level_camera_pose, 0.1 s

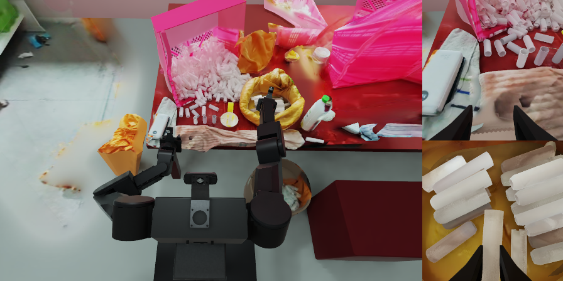R 317 1144 841, 15 87 47, 95 0 -30, 16. L -179 1069 612, 9 47 88, 99 0 -10, 40. Camera 1198, 0 88 48, 100 0 0
R579786460515587547595500470016 L455767403509547588599500490040

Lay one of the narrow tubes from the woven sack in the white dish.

R575777461513585551596501474012
